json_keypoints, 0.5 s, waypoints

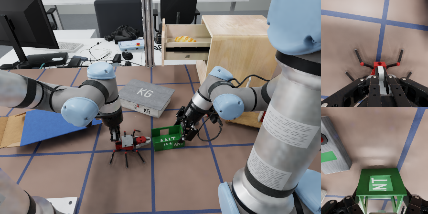R 352 -110 39, -6 46 -89, -99 -13 0, 80. L 317 132 60, 0 0 -100, 99 13 0, 11. Camera -168 -14 644, 76 -4 -65, -5 -100 -1
{"right": {"points": [360.0, -164.5, 145.3, 401.8, -103.0, 38.7, 302.8, -116.0, 39.2]}, "left": {"points": [317.6, 132.3, 180.5, 332.7, 134.4, 60.5, 301.8, 130.2, 60.5]}}

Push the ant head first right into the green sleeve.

{"right": {"points": [358.9, -165.0, 145.2, 382.1, -105.9, 39.1, 322.6, -114.1, 38.5]}, "left": {"points": [329.2, 64.4, 183.9, 338.4, 66.0, 63.9, 318.6, 63.1, 64.0]}}
